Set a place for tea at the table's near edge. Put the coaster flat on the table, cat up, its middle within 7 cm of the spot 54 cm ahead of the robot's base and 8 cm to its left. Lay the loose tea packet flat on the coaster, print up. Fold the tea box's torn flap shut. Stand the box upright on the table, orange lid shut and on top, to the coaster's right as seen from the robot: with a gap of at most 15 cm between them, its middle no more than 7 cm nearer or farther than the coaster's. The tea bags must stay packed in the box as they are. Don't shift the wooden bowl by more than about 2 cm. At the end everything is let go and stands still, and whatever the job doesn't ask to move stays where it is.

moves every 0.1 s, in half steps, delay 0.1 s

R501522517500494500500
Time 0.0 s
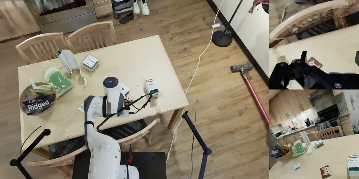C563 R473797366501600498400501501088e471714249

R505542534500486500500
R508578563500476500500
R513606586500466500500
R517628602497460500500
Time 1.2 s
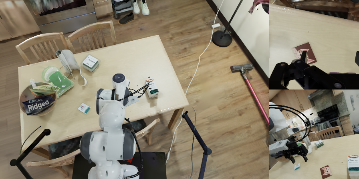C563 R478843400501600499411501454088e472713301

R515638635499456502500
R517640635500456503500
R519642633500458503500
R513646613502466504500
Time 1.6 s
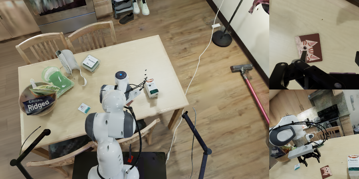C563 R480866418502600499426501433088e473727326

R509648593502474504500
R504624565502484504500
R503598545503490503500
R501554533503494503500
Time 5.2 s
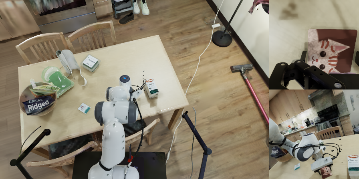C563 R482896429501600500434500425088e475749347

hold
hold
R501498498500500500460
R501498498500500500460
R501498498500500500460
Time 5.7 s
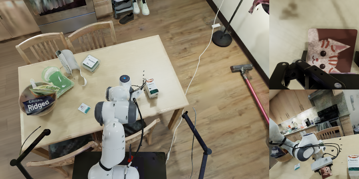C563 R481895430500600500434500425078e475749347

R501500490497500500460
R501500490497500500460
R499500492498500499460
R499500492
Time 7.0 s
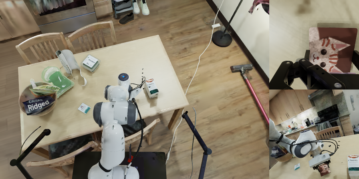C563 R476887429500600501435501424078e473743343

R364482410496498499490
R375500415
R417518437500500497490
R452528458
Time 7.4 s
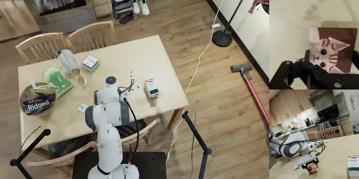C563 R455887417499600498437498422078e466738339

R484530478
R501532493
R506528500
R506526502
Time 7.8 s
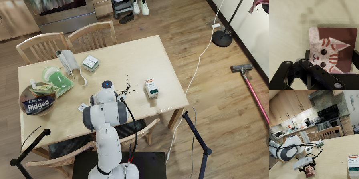C563 R452892414499600498438498422078e464739340

R505520504
R505514507
R503508508
R505504510
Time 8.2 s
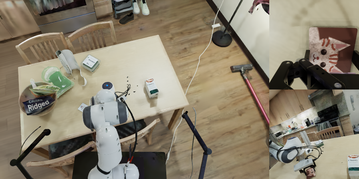C563 R452894413499600498438498422078e464740341

R504502511503502497514
R504502511503502497511
R503502508503502497511
R505502507501502498506
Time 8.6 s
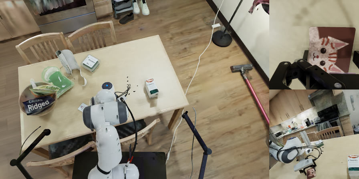C563 R452894414499600499437499422085e464741341

R502502504
hold
hold
hold
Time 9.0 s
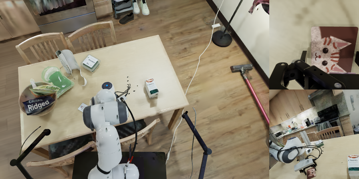C563 R453894414500600500436500423088e464741341

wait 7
R500476500
R500452500
R468434494498496499500
R434422485
R391436473496492499500
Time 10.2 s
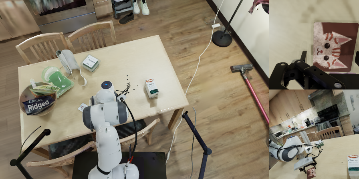C563 R450889416500600501437501422088e462739339

R359454464497492500500
R346474458496490499500
R347486459496490499500
R350490465496490499500
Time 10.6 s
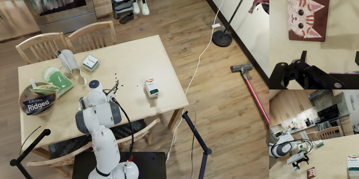C563 R427885412500600501441501419088e454736335

R354492473496492499500
R364500479497492497500
R374508483497492497500
R416528490495494496500
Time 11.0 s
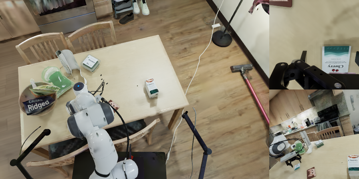C563 R407883409499600501445501416088e447737334

R453544496494498498500
R486538501
R502528504
R503512505
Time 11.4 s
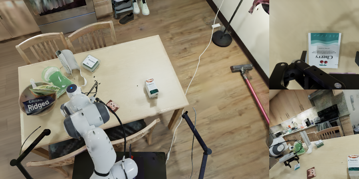C563 R398888407500600500447500415088e442742335

R502502504
hold
hold
R504500498
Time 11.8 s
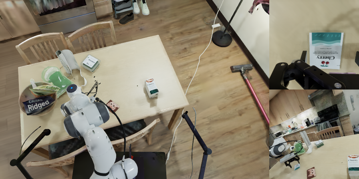C563 R398889408500600500447500415088e442743336

hold
hold
hold
hold
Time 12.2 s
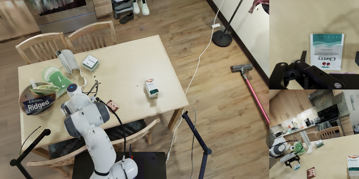C563 R399888408501600499446500416088e442743336

R497500497
hold
hold
hold
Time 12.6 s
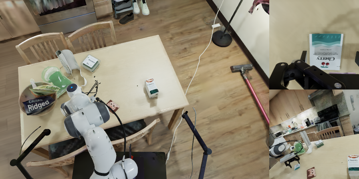C563 R399889408501600499446500416088e442743336

hold
R499510507500498500500
R498520511503494500500
R498526511
R496528510
R496524510
R496520510
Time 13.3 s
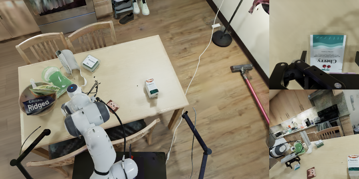C563 R399892408502600498448500415088e442745338

R496514510
R496512510
R496508510
R496504510
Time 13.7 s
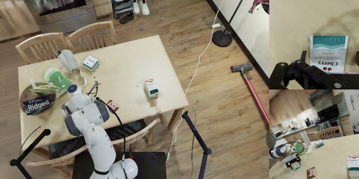C563 R399894408502600498448499415088e441746338

R498502509
R498502509
R499502507
R502502504
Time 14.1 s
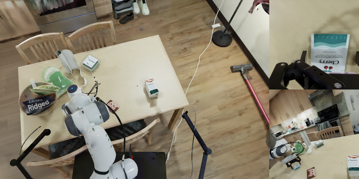C563 R398894409501600499448500415088e441747339

hold
hold
hold
hold
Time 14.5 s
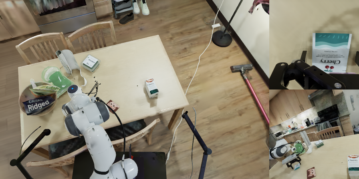C563 R398894410501600500448501414088e441747339

hold
hold
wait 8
R498498499500500500460
R498498499500500500460
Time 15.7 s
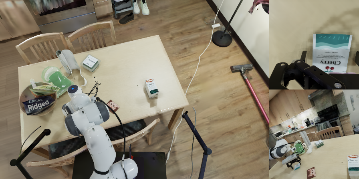C563 R398894410501600500449501414086e441747339

R498498499500500500460
R498498499500500500460
R498498499500500500460
R498498499500500500460
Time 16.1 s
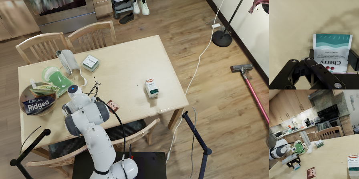C563 R398894410501600500449501414064e441747339

R501498498500500500460
R501498498500500500460
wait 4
R500474500
R500450500
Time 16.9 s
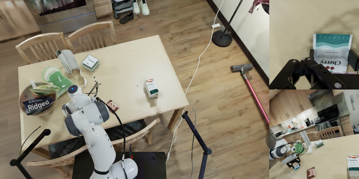C563 R398894410501600500449501414064e441746338

R533432502497504500490
R567424500497506500490
R613444501496508499490
R648466502496510499490
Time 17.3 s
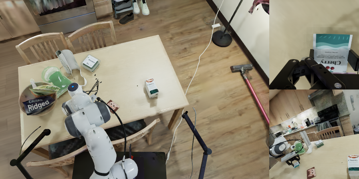C563 R402886412500600502448502415064e444742336

R664486501494512500490
R664496501494512500490
R658500505497512503490
R651498507497510503490
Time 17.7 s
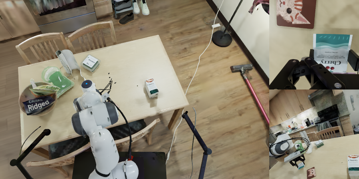C563 R427883413502600500442501418064e454736335

R629504507499510504490
R611508507500508503490
R573522505500506503490
R541536504
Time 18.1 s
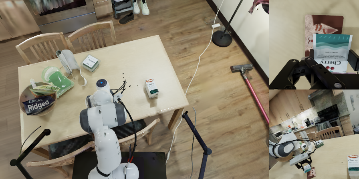C563 R449884414502600500438501421064e462735336

R513542503
R499546507
R495544509
R495538512
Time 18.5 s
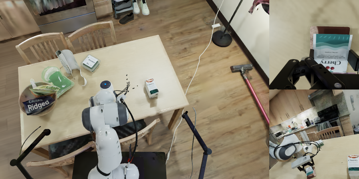C563 R453888413502600500437501422064e464736337

R494530513
R494524516
R495520517
R494516519
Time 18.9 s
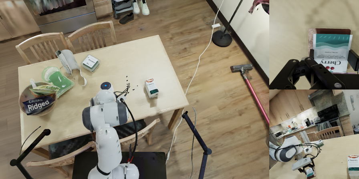C563 R453891412502600500437501422064e464738338

R494516519500500503514
R494514519500500503513
R494514519500500503513
R494514516500500503507
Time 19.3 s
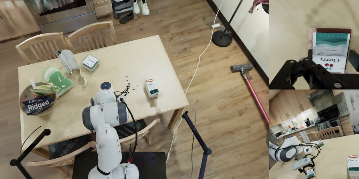C563 R453891413502600500438501422077e464738339

R495512512
R498508506
hold
hold
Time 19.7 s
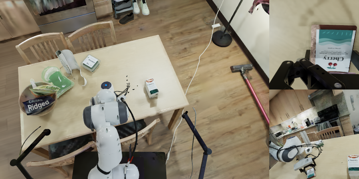C563 R452893415501600500438500422077e464740340

R498496499
R500496497
R500496497
R500496497
R501496496
R501496496
R501496496
R501496496
R501496496
R501496496
R501496496
R501496496
R501496496
R500498497
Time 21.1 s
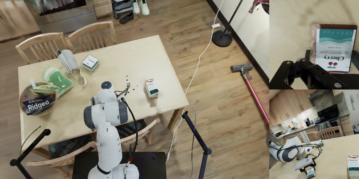C563 R452893415500600500438500422077e465740341

hold
hold
hold
hold
R500474500500500500512
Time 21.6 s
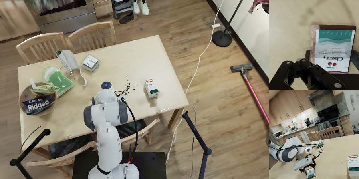C563 R452892414500600500438500422077e465740340

R500448500500500500512
R533422502500506500510
R564404500497512500500
R609410500497520500500
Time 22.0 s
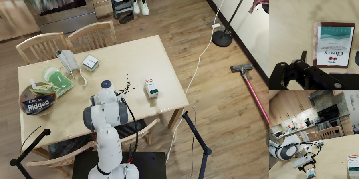C563 R454885416500600501436501423088e467736337

R643422500496526499500
R662436501496528499500
R663446502496530499500
R658450505496530502500
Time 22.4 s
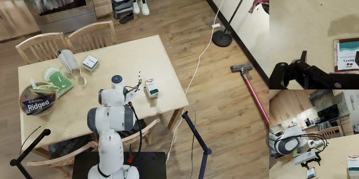C563 R478873418501600501425502434088e474729331

R652452508496530502500
R651450516496528502500
R653448520497528500500
R653448523497528500500
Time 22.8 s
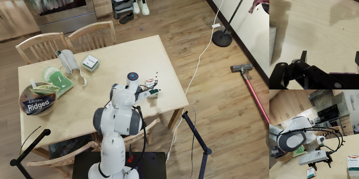C563 R502866418501600501416501447088e481727328

R653450523496530502500
R655450524496530502500
R655452527496530502500
R634496527496524502500
